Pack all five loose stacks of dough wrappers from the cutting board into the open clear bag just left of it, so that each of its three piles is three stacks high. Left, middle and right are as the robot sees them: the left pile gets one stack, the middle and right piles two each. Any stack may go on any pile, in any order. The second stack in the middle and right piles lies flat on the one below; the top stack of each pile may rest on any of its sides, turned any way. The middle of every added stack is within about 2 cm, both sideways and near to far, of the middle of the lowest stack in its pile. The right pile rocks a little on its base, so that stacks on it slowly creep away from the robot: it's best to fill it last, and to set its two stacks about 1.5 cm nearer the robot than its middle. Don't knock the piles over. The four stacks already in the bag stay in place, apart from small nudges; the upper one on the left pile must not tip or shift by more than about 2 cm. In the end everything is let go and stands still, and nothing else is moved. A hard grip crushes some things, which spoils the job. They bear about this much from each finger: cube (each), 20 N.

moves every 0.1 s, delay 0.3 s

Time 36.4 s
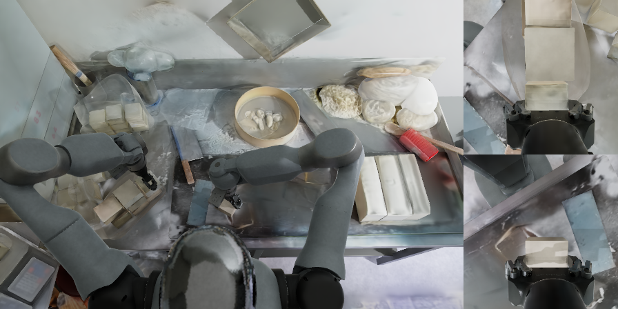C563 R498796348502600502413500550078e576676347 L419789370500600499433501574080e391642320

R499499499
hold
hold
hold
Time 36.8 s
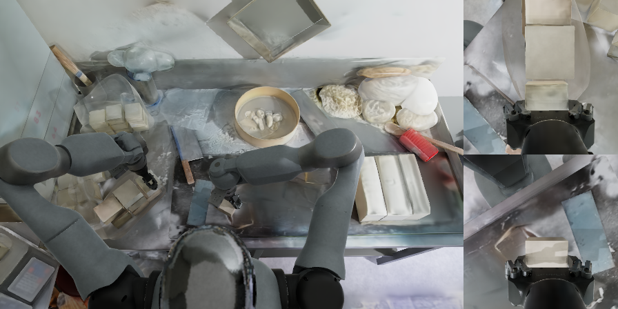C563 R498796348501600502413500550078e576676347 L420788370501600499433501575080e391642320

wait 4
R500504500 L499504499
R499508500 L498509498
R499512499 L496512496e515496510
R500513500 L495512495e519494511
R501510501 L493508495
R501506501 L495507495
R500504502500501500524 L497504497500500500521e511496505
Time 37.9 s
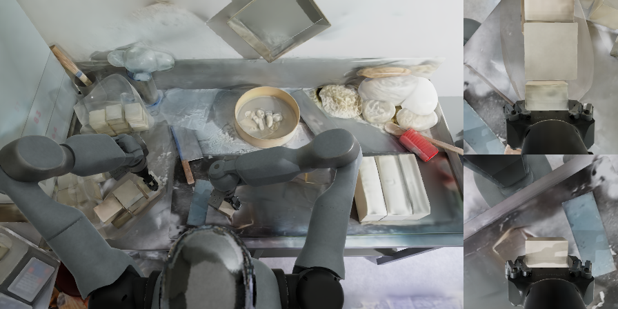C563 R497799348501600502413500549078e575678347 L419792370501600500434501575080e394642323

R500503501500500500524 L498503498500500500521e514494506
R501502501500500499519 L498501497499500500517
R501502501500500499505 L498501496499500500506
R501502501 L498501498
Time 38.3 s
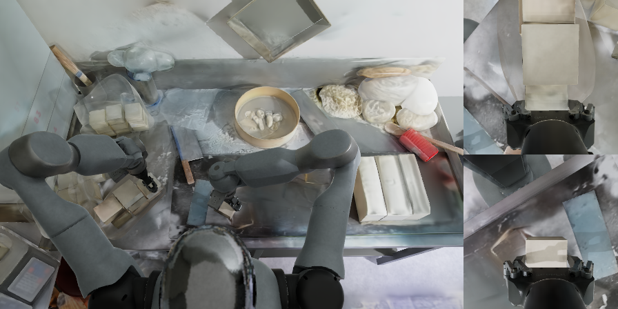C563 R497801348501600502413500549097e575679348 L418793369501600500434500575095e398641324

R502501501 L498501498
L499501498
hold
hold
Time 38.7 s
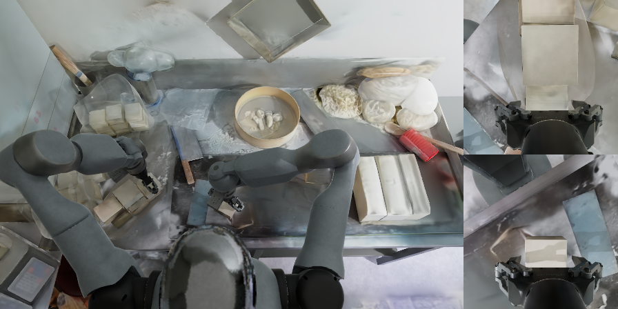C563 R497801348501600502413500549102e574679348 L418793369501600500434501575100e399640325

hold
R500493500 L500491499
R500485499 L500482499
R502467501 L509465499500499500500
R505454501 L517454497500498500500e522464481
R515448504 L539463495500496500500e535466490
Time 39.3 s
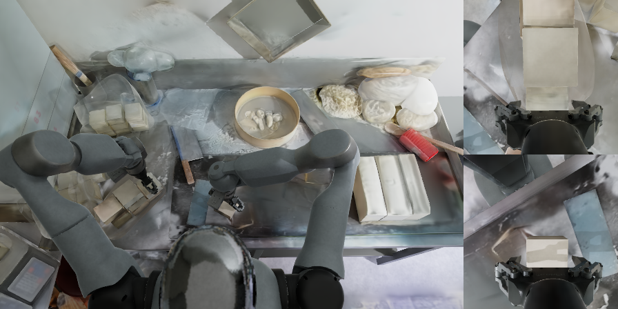C563 R498799348502600501413501550102e576676347 L418790369501600500434501575100e401637323

R524449504 L553480491500495500500
R537456505 L562494485499495500500
R544463506 L563497486500494500500e538492510
R552472506 L564500486500494500500e538496512
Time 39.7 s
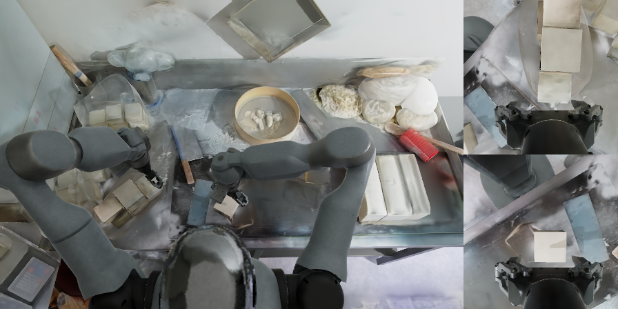C563 R504781348502600501413502550102e585667341 L431777366501600500429501570100e410627319

R555478506 L563501486500494500500
R556482506 L564501487499494500500
R556484506 L564502488499494501500e522510516
R557489507 L564505491500495500500e514518521
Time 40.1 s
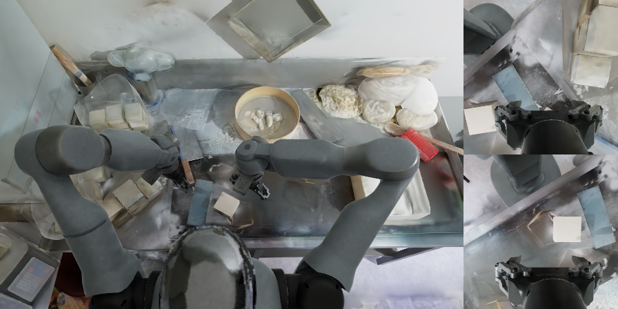C563 R521770350502600501413501549102e601660330 L453776361501600500422501562100e422625322

R557493506e536499454 L565508489500495499500
R551498505e528499460 L558510492501496500500
R545501506 L552512493501497500500e515527523
R532502504 L537510497e494531524
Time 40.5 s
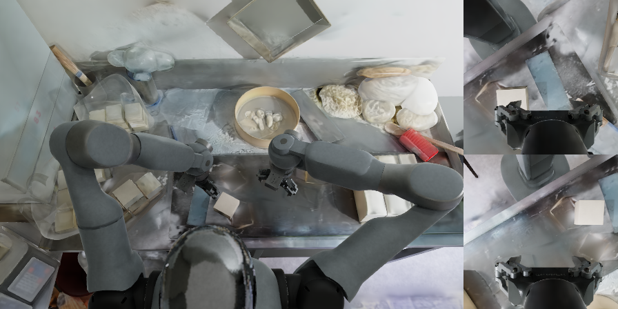C563 R547764351502600501413501549102e619661311 L481778354501600499415501553100e434630329

R521502503 L528507496
R510500503e502495493 L514502501
R504500502e499493497 L506500501e497506504
L502499501e494505503
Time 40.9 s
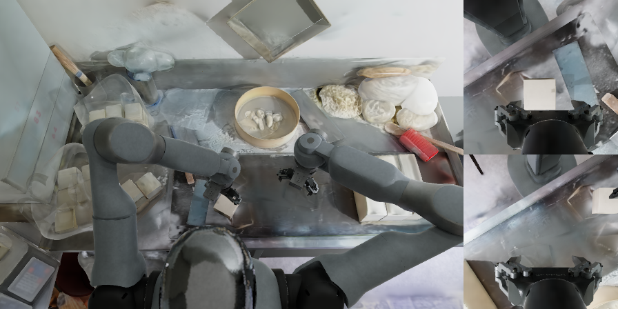C563 R560765352502600501413501549102e625662300 L495782350500600500414500551100e441637335

L502499501
L502499501
hold
hold
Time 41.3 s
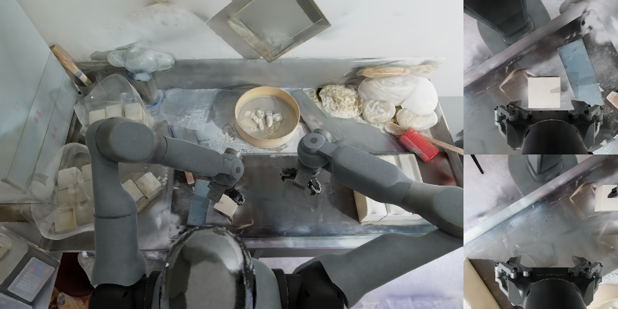C563 R562765353502600501413501550102e626661299 L498783350500600500414500551100e441640337

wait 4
L498511498
L497521496
L497530494e485537520
L498534495e480546522
L501530495
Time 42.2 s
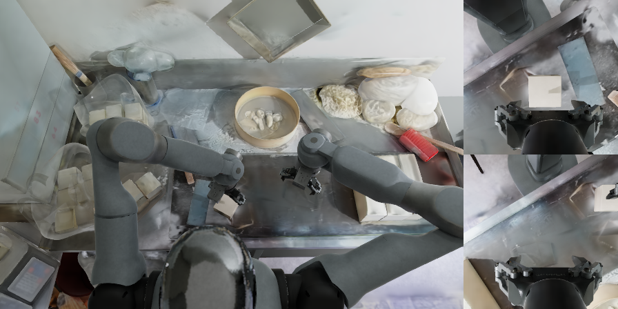C563 R562765353502600502413501549102e626661299 L498786350501600500414501551100e440644339

L502522498
L500512501500500500494e485527508
L499507500500500500494e478528507
L501503499499500499488
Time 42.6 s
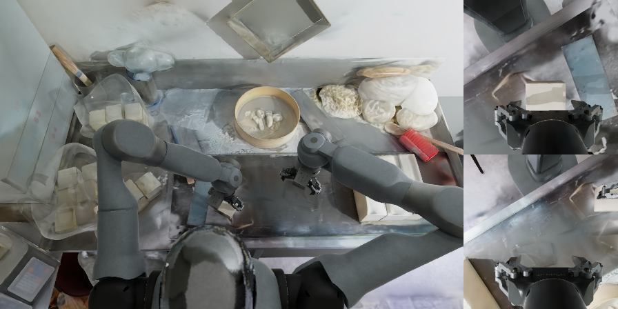C563 R562765353502600502413501549102e626661299 L497798349501600500414501551100e435657345

L502500499500500499488
L501500501500500500488
L501500500500500500488
L501500499500500500488
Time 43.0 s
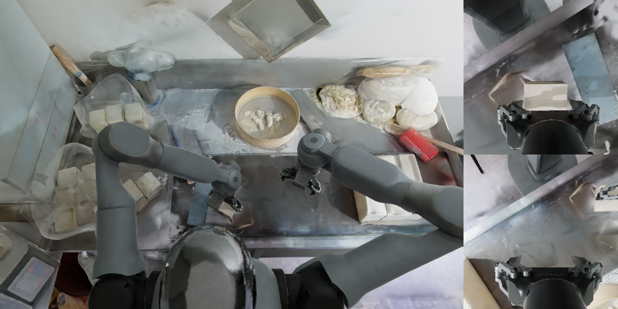C563 R562765353502600502413501549102e626661299 L497799349501600500414501551089e432663347

L500500499500500500488
L500500499500500500488
L500500499500500500494
L499491499500500500494
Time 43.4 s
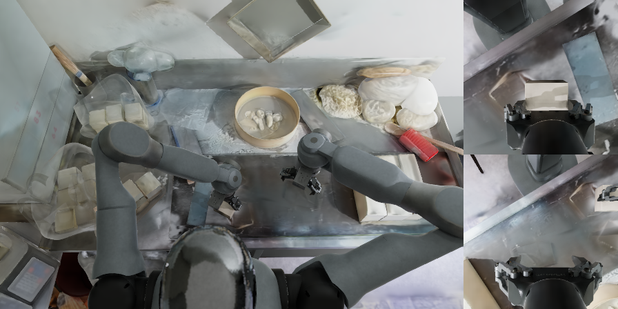C563 R562765353502600502413501549102e626661299 L497799349501600500414501551078e431663347

L499481500500500500494
L489464508500499500504e469489490
L479453513500498500500e456485484
L462460521501497499500
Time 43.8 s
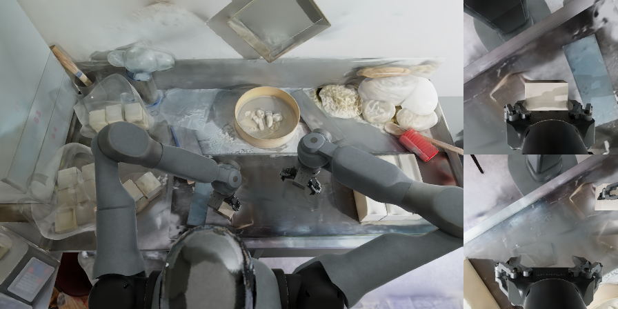C563 R562765353502600502413501549102e626661299 L497796349501600499414501551078e428661346

L453471525
L442484527
L442489528500501500500
L441492529500503500500
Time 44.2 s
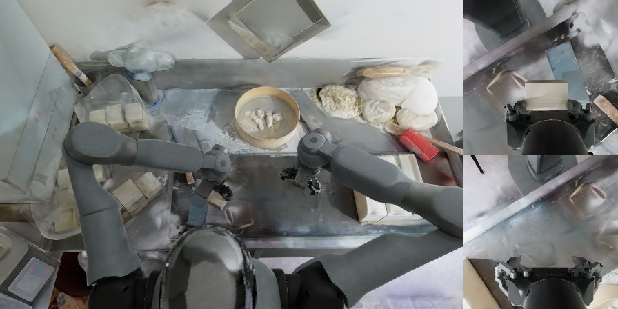C563 R562765353502600502413501549102e626661299 L483781357501600500413501549078e412656339

L441491531500505500500
L441491530500508499500e524438478
L435488533501510501500
L427491526501512502500e504471480
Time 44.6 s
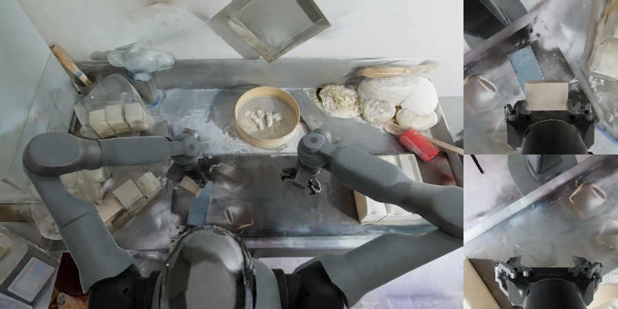C563 R562765353502600502413501549102e626661299 L461779367502600498416503554078e398651331

L426494517501512502500e483490480
L442499497500510500500
L450503484501509499500
L470504480500505499500e494488483
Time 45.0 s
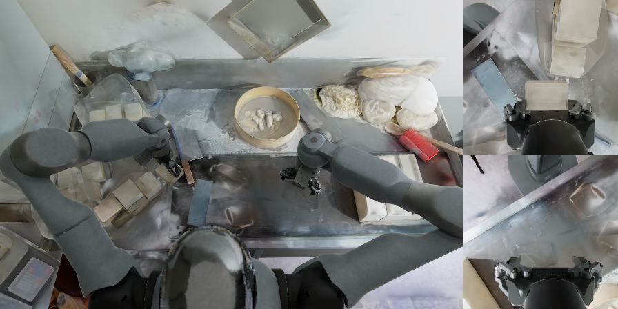C563 R562765353502600502413501549102e626661299 L435776378500600499428501570078e400638323

L482503482e510483493
L492499492
L495499497
L501499501
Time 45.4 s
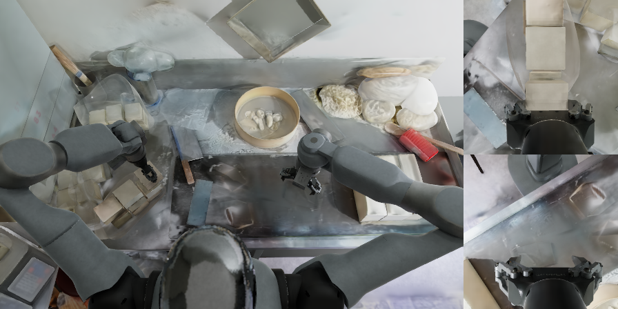C563 R562765353502600502413501549102e626661299 L420777372501600499434501575078e393636316

L501499502
L500499502
L500499502
hold
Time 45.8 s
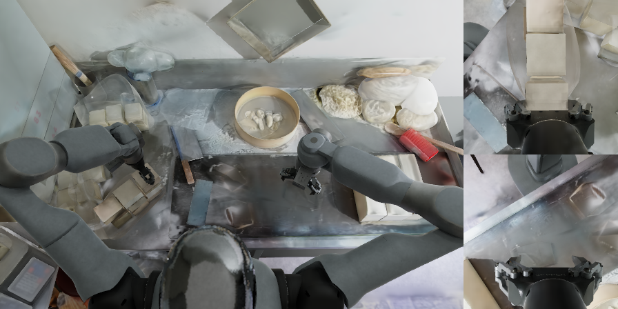C563 R562765353502600502413501549102e626661299 L419777371501600499433501574078e395634316

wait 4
L499504499
L498509498
L496512495e516496510
L495513494e520494511
L494509493
L495508493
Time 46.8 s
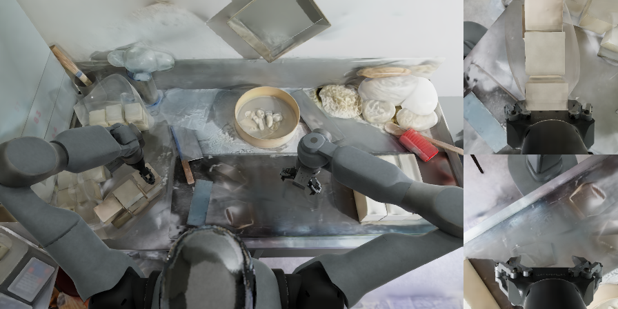C563 R562765353502600502413501549102e626661299 L419780372502600500433501575078e396634317

L498505496500500500523e512496505
L498504497500500500523e516495506
L498502496499500501519
L498502495499500500506
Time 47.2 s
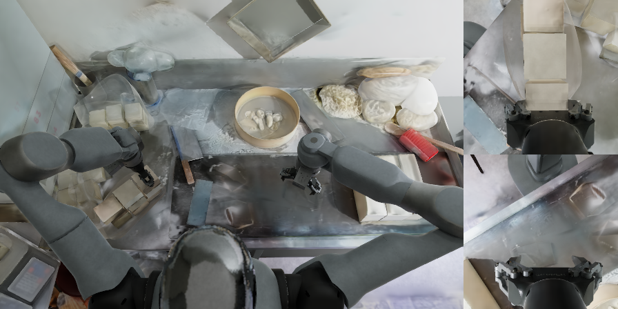C563 R562765353502600502413501549102e626661299 L418782371501600500433501575080e401633319

L499502496
L499502496
L500502497
L500501498
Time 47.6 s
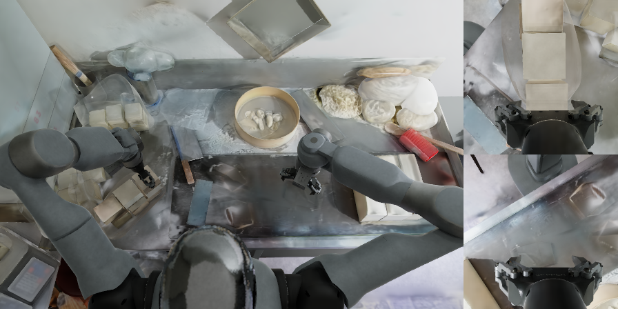C563 R562765353502600502413501549102e626661299 L417782371501600500434500575100e404631320

hold
L500492499
L500483499
L499462502
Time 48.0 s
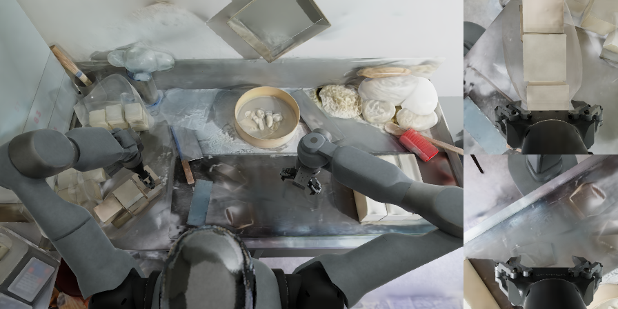C563 R562765353502600502413501549102e626661299 L417782370501600500434501575100e404630319

L500447501e522466473
L505444509e531466477
L509450513
L508466514
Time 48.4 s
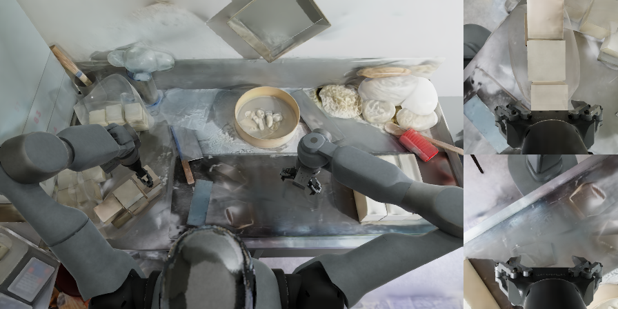C563 R562765353502600502413501549102e626661299 L418769369502600499434502575100e406625314

L508477514
L505490507e514495501
L502495505e511497502
L498499502
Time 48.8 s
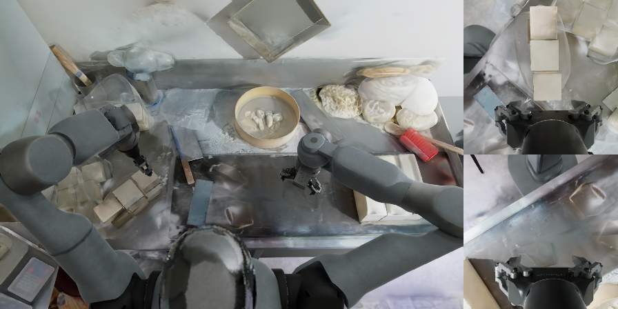C563 R562765353502600502413501549102e626661299 L421755373501600499434502575100e414616308

L499499502
L500499502
L500499502
hold
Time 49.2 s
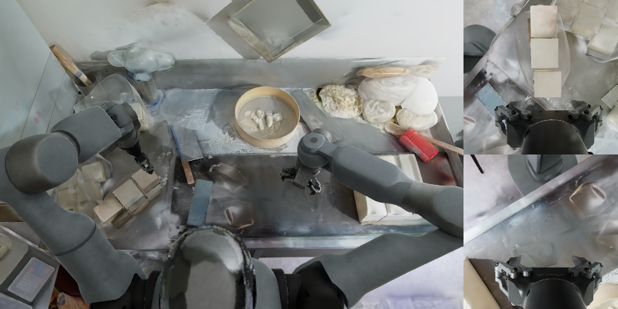C563 R562765353502600502413501549102e626661299 L422754374501600499434501575100e417616308

hold
hold
hold
hold
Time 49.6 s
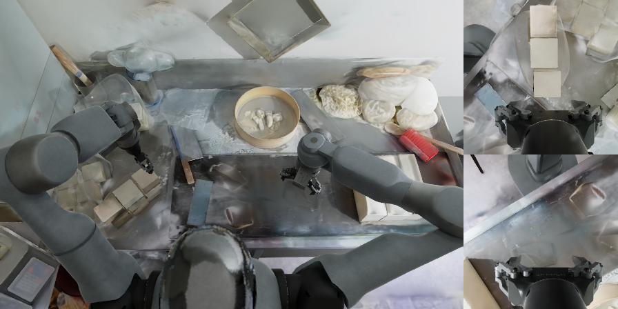C563 R562765353502600502413501549102e626661299 L422754374501600500434501575100e417616308

hold
hold
hold
hold
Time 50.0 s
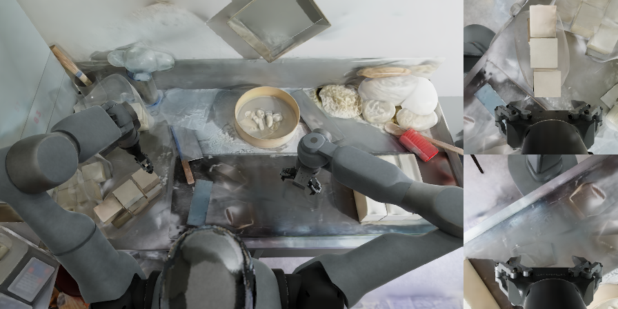C563 R562765353502600502413501549102e626661299 L422754374501600500434501575100e417616308

hold
hold
hold
hold
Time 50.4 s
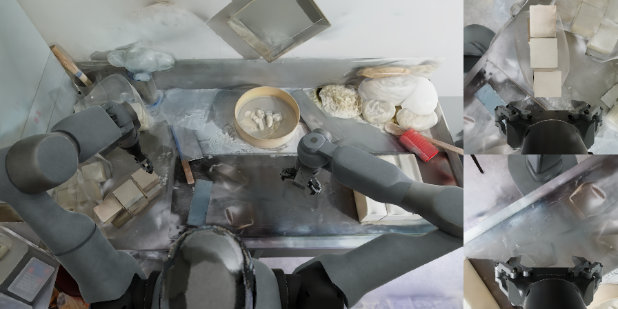C563 R562765353502600502413501549102e626661299 L422754374501600500434501575100e417616308

done
